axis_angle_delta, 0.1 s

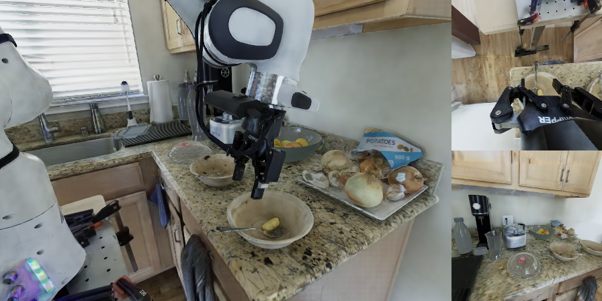R 370 -167 169, -27 4 -96, 17 99 0, 75. Camera 118 -486 410, 51 78 -37, 83 -56 -5

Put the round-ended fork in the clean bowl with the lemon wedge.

position: -0.8 0.0 0.2; rotation: 0.99 -0.15 0.02 0.7; gripper: 8.8
